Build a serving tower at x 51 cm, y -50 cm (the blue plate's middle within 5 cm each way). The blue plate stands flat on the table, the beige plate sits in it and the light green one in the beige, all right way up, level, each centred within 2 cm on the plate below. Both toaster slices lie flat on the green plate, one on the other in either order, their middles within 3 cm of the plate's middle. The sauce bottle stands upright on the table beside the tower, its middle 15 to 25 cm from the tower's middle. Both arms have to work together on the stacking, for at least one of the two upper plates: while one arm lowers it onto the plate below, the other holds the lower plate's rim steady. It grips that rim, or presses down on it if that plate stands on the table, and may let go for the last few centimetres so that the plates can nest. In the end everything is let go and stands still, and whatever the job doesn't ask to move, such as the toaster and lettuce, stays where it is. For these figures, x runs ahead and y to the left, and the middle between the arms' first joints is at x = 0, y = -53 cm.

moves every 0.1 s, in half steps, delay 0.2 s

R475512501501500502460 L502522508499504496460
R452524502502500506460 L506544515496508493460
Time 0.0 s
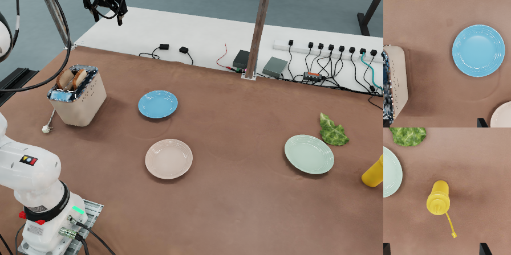C550 R687618380496598481598500479089e649554283 L429611465494600499596505474089e396554353

R409542502505500509460 L512580528492516488460
R373556502508502514468 L515608537490522482469
R343566497509502516484 L518634547489526476484
R328570489511504517492 L522650552486528475494
R322572484511504517500 L522656554486530473500
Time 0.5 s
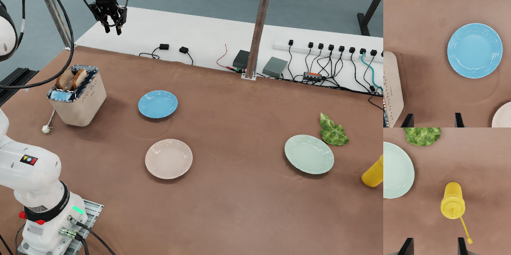C550 R673627383490598482598506481040e647553281 L430625469499600495594499465040e396556359

R321574480512504519500 L525656555486532473500
R325574479512504519500 L528654558486532473500
R327572480512506519500 L528650558487532470500
R330572484511506517500 L531646564487532470500
R331570486510506518500 L533644569487532470500
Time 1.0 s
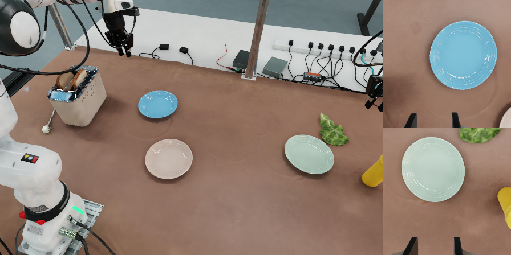C550 R640642384479597488597519482040e642552276 L433657477512598484583481448040e398564375

R331570486510506518500 L534644573487532470500
R331570488510506520500 L537644577487530470500
R333570491510506520500 L538636570490528472500
R333572493510504518500 L537626560490524474500
R334576497508504519500 L537604541491518478500
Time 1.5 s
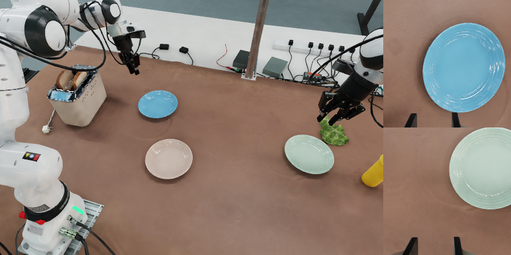C550 R607656383467594494594531484040e638552276 L437686486522594473568466435040e398581393

R334578501508504519500 L537584525492514481500
R332580504508504519500 L533554511496508487500
R333580506508504521500 L528534504497504490500
R331580506506504521500 L522510504500502492500
R333580508506502521500 L515496510502502493500
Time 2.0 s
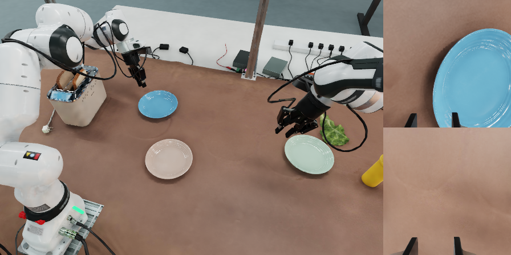C550 R575671382457590500589542486040e633554283 L441706489526591466560458432040e399596404

R332580510508500521500 L514490512502502493500
R328576518508500521500 L512490511502500493500
R323576521509500522500 L512490511502500493500
R319576524509500522500 L511490509500500494500
R328576524509500522500 L509492508
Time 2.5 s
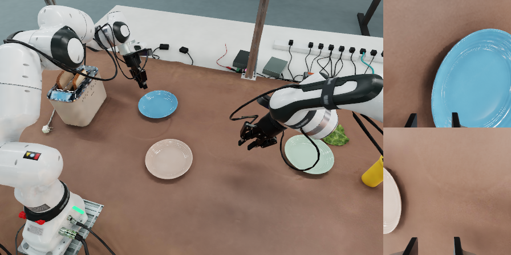C550 R544686381448585504584552487040e626562297 L442706489526590466559457432040e399598404

R337574526508500521500 L506496507
R362570528505502517500 L503500503
R384566530505502515500
R413554530503502512500
R433544526503502510500
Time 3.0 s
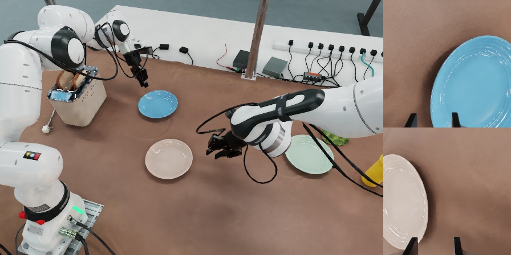C550 R518701381441580506580560491040e617575312 L443705490528590467558457431040e399598405

R457522523502502508500
R470506519502502506500
R479494515
R484488511
R486490508
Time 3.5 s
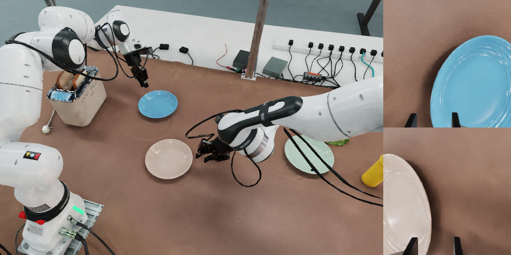C550 R511708384439579507578562490040e613584318 L443706490528590466558456432040e399599405

R487492506
R489492505
R493496504
R497500503
hold
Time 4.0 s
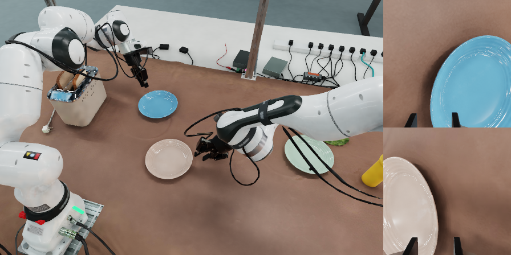C550 R510706384438578507577563490040e612584318 L443705490528590466558456432040e399599405

hold
hold
hold
hold
hold
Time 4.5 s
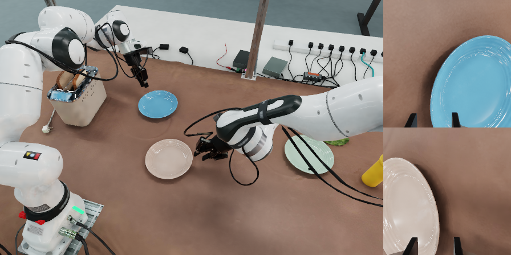C550 R509707385438578508577563490040e612585318 L443705490528590466558456432040e399599405

hold
R484516501 L503520491
R470532503 L508542485
R457548504500500500495 L513562480500500500495
R452558508500500500495 L515574479502500501495
R457554511502500499495 L515570481
R464548513 L514558483
R479530513 L510536491
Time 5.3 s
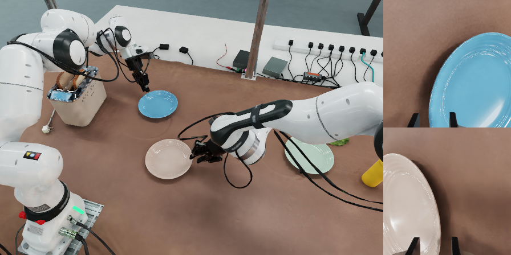C550 R503713384437577507576564490035e609590320 L445714487529589465558455433035e399600406

R491516511 L507520496
R498504509 L504510499
R502498508 L502508501
R504498505 L502508501
R503500503 L502508499
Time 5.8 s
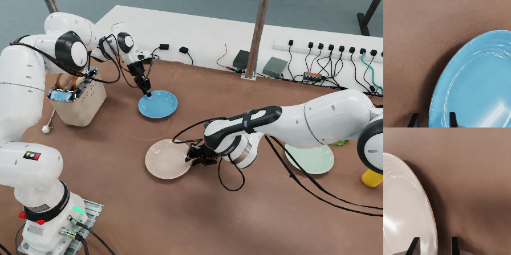C550 R500717385436577508576564489035e606595322 L446717486529589465558455433035e400602406

R504502501501498496465 L502506499502502501465
R504502499499498496465 L499504498502500501465
R501500498498500499465 L498502499500500500467
R501498496496500499482 L494500500500500500483
R501498496496502499493 L494498500500500500490
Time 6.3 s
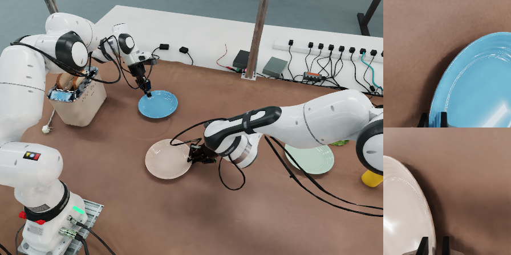C550 R500717386438578509577563492007e605595321 L447718486529590466558456432011e400602406

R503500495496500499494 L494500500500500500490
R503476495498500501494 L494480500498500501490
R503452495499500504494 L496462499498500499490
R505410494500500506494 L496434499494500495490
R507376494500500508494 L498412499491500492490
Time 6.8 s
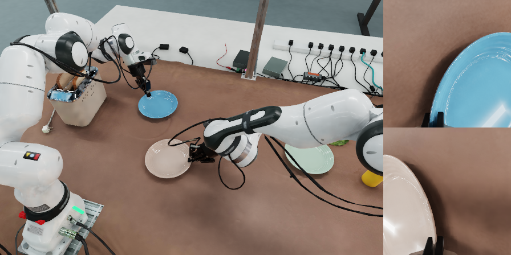C550 R500716386437577508577563491006e606593320 L446718486529590466558456432010e400601406

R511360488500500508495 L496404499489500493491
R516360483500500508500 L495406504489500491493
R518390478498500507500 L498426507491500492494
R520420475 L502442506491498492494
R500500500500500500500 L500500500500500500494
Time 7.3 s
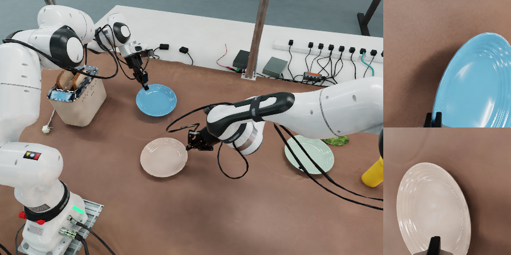C550 R498694389433574509573567492000e609585316 L445703485531587462556451433006e399597404

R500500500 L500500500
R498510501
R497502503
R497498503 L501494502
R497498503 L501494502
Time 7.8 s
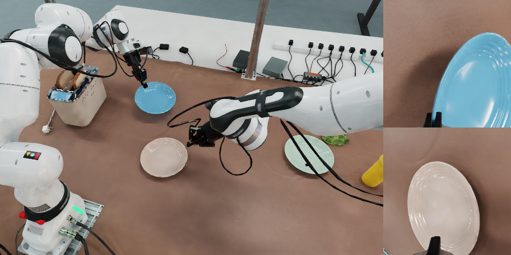C550 R499691388434574509574567491000e610581314 L445702485531587462556451434006e398596404

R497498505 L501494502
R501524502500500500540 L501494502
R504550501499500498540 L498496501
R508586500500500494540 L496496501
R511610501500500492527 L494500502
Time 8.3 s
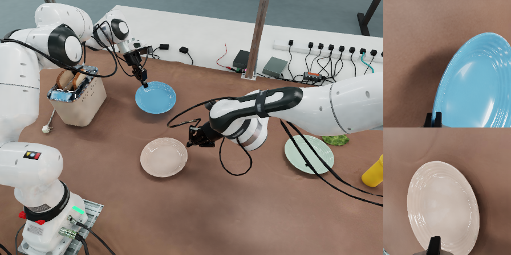C550 R499692387434574508574567491013e609582315 L446702485532587462556451433006e398596404

R500610506502500493513 L494500502
R486596510
R469574515506498498489
R460560518506498500490
R460544520507498502490
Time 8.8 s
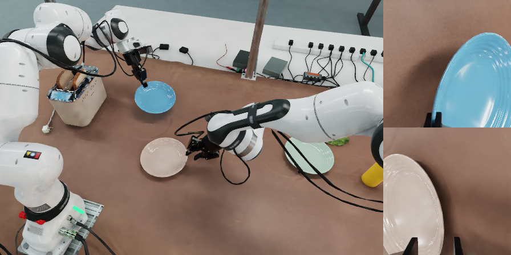C550 R500710386438578506577563488040e606590319 L445701486531587462556451433006e398596404

R462536520507500502500
R474524518507502502500
R484514515507502502500
R491508513
R495504512
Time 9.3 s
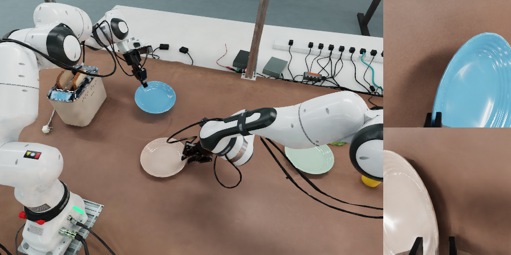C550 R495717387437578507577563490030e602597320 L445701486531587462556451433006e398596404

R495502512
R497502509
R496504507
R495504504
R496502501
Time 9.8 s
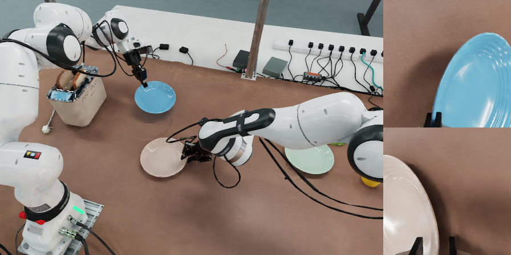C550 R495717388438578508577563490030e602598321 L445701486531587462556451433006e398596404

hold
hold
hold
hold
hold
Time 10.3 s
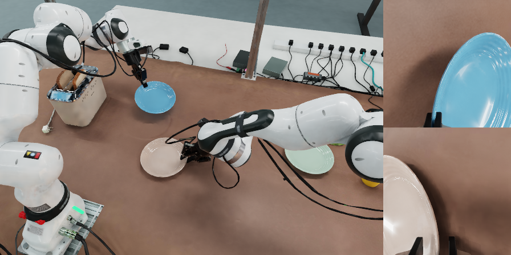C550 R494717388437577509577564491030e602599321 L445701485531587462556451433006e398596404

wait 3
R501500496
R501500496
R501500496
R501500496
R501502496
R501502496
R501502496
hold
hold
